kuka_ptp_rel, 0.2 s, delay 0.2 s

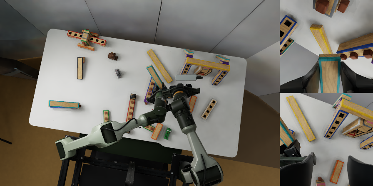R joints 28 94 -74 -27 53 24, 390 -187 251, 49 -11 -87, 22 -94 24, 46. L joints -62 140 -111 52 52 53, 395 -108 92, 71 1 -70, -43 80 -42, 31. Camera 210 -23 1295, 11 2 -99, 18 -98 0

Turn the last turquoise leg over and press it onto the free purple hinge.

R: PTP_REL {A1 3.17, A2 3.76, A3 -2.86, A4 -2.40, A5 0.44, A6 2.26}
R: GRIP(46.8)
L: PTP_REL {A1 -0.11, A2 0.25, A3 -0.53, A4 -0.27, A5 0.45, A6 0.25}
L: GRIP(0.0)
